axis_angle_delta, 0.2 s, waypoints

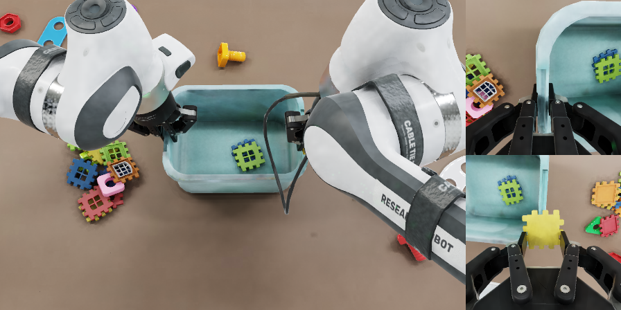R 458 -123 171, 0 10 -99, 12 -99 -10, 50. L 489 130 101, 1 -12 -99, 7 -99 12, 14. Camera 150 0 856, 38 2 -93, 6 -100 1

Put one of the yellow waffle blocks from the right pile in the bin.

right position: 1.6 4.3 -0.7; rotation: -0.99 0.16 -0.01 3.6; gripper: 3.6
left position: 0.0 0.0 0.0; gripper: 0.0
